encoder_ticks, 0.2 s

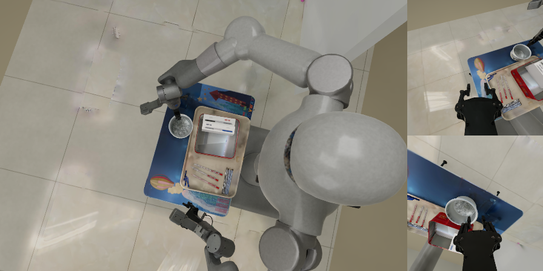R joints 65 21 -106 -54 100 55 -5, 443 -127 94, -6 10 -99, 51 -85 -12, 34. L joints -44 85 105 -127 -74 -1 32, 292 269 213, 62 -16 -77, -25 -97 0, 43. Camera 265 95 1348, 3 -12 -99, -96 -27 1
2787,2287,838,1437,3182,2668,1992,34,1542,3018,3240,598,1208,2041,2416,43

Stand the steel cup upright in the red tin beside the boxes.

2763,2251,822,1500,3155,2646,2035,34,1542,3019,3241,599,1208,2041,2415,43
